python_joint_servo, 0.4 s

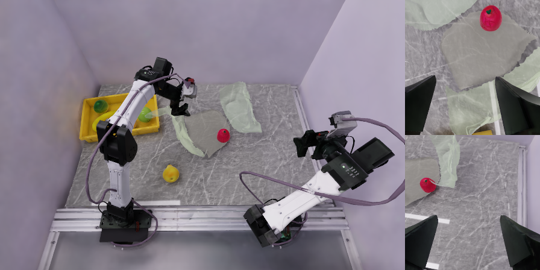R joints -62 47 74 -73 -65 -43, 187 -349 345, 94 16 -31, 17 -99 2, 84. L joints -19 120 121 -64 48 72, 424 52 221, 5 -80 -60, -97 11 -23, 81. Camera -177 8 952, 52 -1 -85, -1 -100 1
right.servo_j([-1.091, 0.818, 1.300, -1.279, -1.127, -0.752])
right.gripper.move(0.084)
left.servo_j([-0.336, 2.093, 2.111, -1.119, 0.835, 1.260])
left.gripper.move(0.081)

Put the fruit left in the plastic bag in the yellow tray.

right.gripper.move(0.085)
left.servo_j([-0.452, 2.195, 2.186, -1.096, 0.822, 1.240])
left.gripper.move(0.082)
